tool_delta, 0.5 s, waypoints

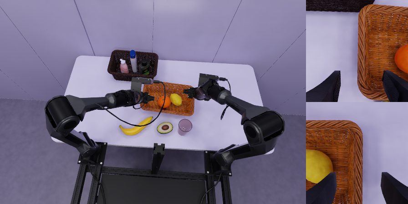R 248 813 478, 1 91 41, 99 4 -13, 56. L -49 813 463, 10 86 50, 99 -5 -12, 55. Camera 953, 2 88 47, 100 -2 0

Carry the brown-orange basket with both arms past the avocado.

done
